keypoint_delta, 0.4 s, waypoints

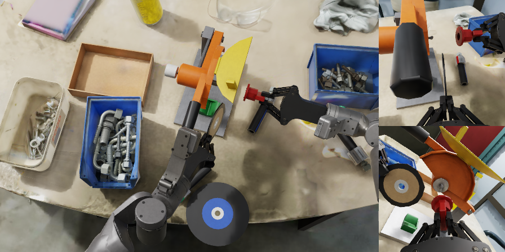R 169 920 400, -95 0 31, 24 -63 74, 10. L 41 954 316, 46 40 79, 89 -12 -45, 2. Camera 1100, 0 94 34, 100 0 0

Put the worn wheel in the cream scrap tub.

R500500500502493507498506493 L413504449492460520500464514
